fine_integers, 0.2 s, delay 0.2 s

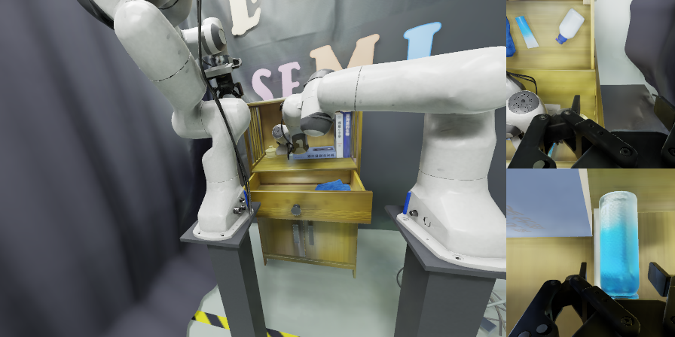R 766 167 86, 92 -4 -39, 4 100 1, 74. L 342 381 371, 15 0 -99, 0 100 0, 88. Camera -524 -5 348, 89 33 -30, 30 -94 -14
76607,16749,8629,485,19712,-218,7411,34179,38116,37103,-41,29955,31,8760

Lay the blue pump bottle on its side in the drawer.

76852,16801,8233,370,19638,-274,7421,34183,38128,37096,-29,29970,53,8760
